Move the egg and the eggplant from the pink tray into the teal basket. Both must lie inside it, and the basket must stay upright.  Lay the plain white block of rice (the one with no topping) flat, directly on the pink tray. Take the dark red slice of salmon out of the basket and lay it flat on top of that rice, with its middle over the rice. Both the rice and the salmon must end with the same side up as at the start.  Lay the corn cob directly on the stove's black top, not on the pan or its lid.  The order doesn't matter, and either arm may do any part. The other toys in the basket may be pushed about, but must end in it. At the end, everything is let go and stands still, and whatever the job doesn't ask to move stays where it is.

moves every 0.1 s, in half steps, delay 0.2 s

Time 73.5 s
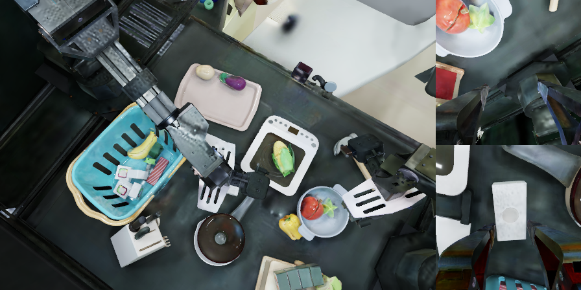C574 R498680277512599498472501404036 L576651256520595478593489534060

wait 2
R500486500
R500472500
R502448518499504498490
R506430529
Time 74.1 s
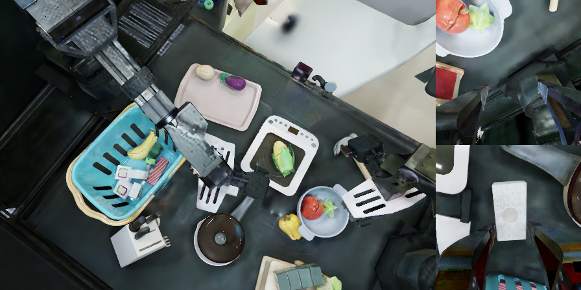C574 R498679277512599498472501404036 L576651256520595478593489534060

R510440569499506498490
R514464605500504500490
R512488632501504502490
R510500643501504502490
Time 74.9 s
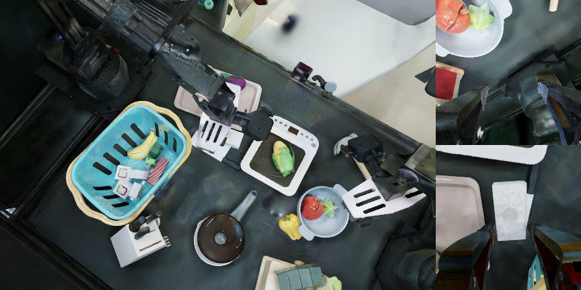C574 R500667308512599496463501407036 L576651256520595478593489534060

R502550593
R501572566499502503490
R499578532
R495574515
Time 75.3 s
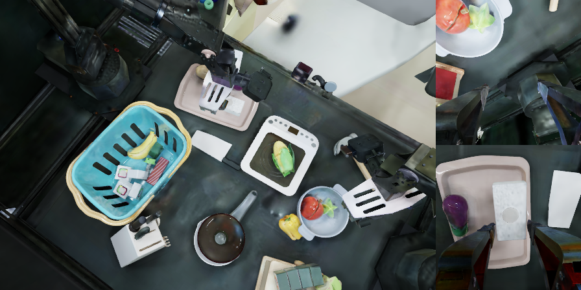C574 R501671329513599496460501408036 L576651256520595478593489534060

R495560508
R494552506
R496536505
R494524506
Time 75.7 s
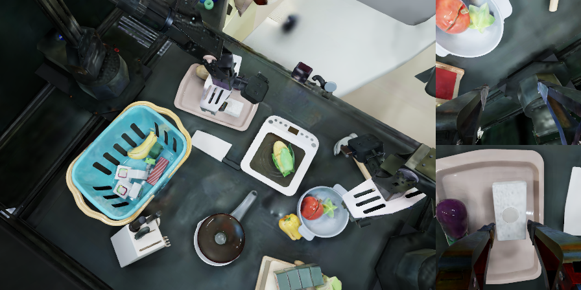C574 R501680331514599495459501409036 L576651256520595478593489534060

R493518507
R492518505
R494516506
R494516506
R493514504
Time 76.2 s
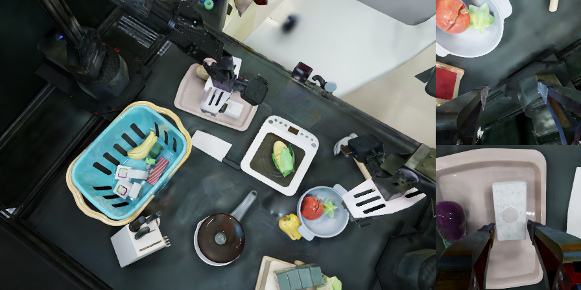C574 R501682331513599495459501409036 L576651256520595478593489534060

R498508504
R498504501
hold
hold
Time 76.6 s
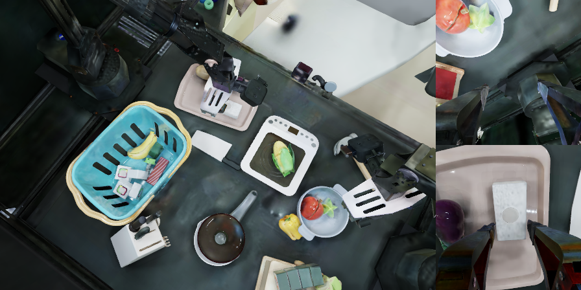C574 R501684332511599495459500409036 L576651256520595478593489534060

hold
R501500502500500500516
R500500500500500500516
R500502500500500500512
hold
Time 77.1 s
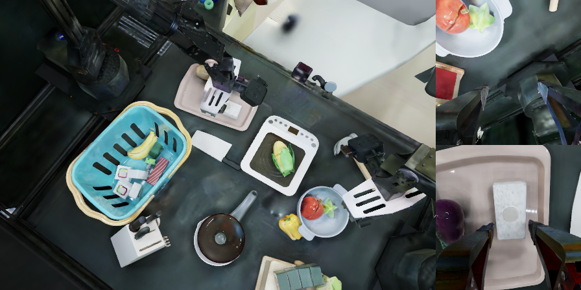C574 R501684332511599495459500409044 L576651256520595478593489534060

hold
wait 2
R498484501
R500468500
R503436501501506497500
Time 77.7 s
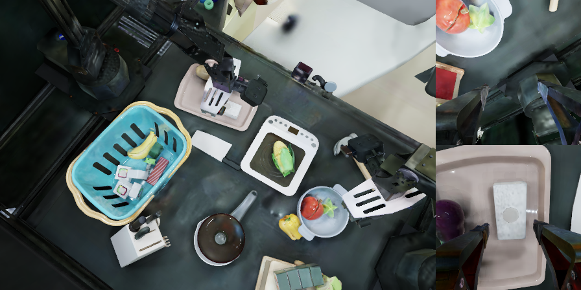C574 R500684332511599495459500409051 L576651256520595478593489534060

R509412499501510494500
R504380488501528490500
R493358478502542489500
R468362449503558486500
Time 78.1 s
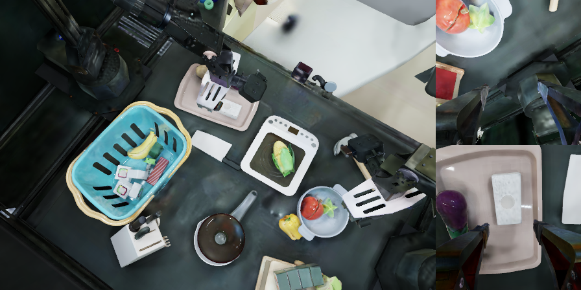C574 R499675332509599496454500411051 L576651256520595478593489534060

R445376428505568485500
R422408407505572485500
R412434397505568485500
R402460394506568487482
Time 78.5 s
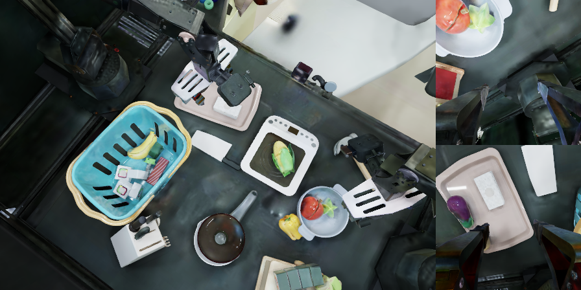C574 R490653322514599494423507437051 L576651256520595478593489534060

R395478394507568489482
R400506402507572489490
R407532409507574489500
R431574432507572489500
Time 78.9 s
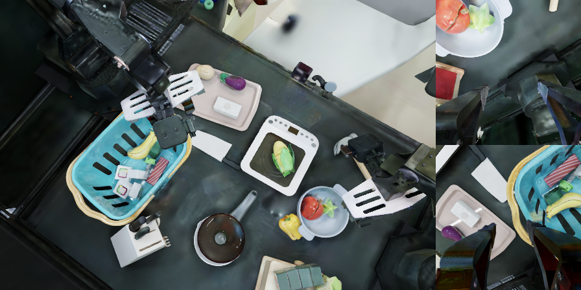C574 R474648305517598491406514470034 L576651256520595478593489534060

R450604451507568489500
R474616474506552491500
R489610486504538495500
R497580495502522496500
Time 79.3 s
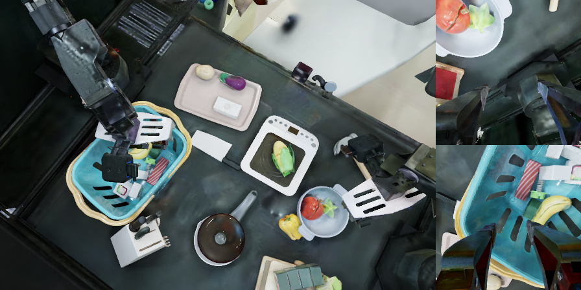C574 R462662294519597487403521514034 L576651256520595478593489534060

R499556498502512499500
R499528498
R499512498
hold
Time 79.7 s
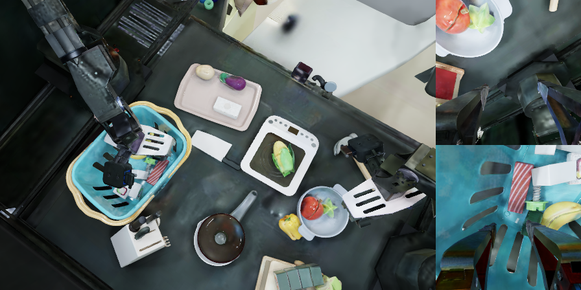C574 R461675293519597485406522527034 L576651256520595478593489534060

hold
hold
hold
hold
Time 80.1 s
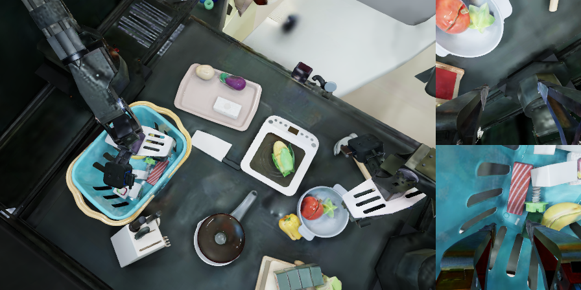C574 R461676293518597485407522528034 L576651256520595478593489534060

hold
R501504497
R501508497
R497512499
R499514498
R499514498
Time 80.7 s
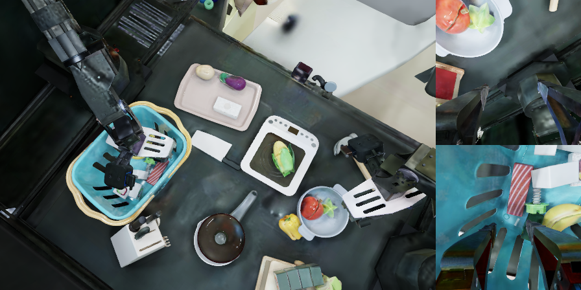C574 R461677292518597485407522528034 L576651256520595478593489534060

R499514498
R499512498500498500500
R498514501
R498514501
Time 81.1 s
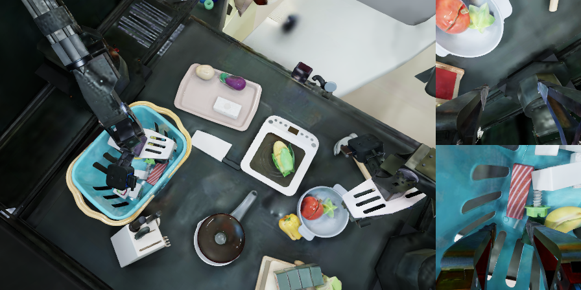C574 R462679292518597485407522528034 L576651256520595478593489534060

R497516502
R497516502
R497514499
R496514500
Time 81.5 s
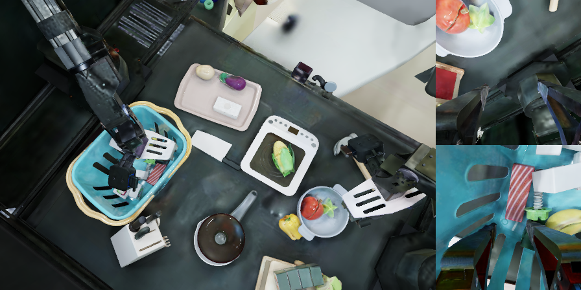C574 R462681292519597485407522528034 L576651256520595478593489534060

R497514499
R498514501
R498514501
R497514502
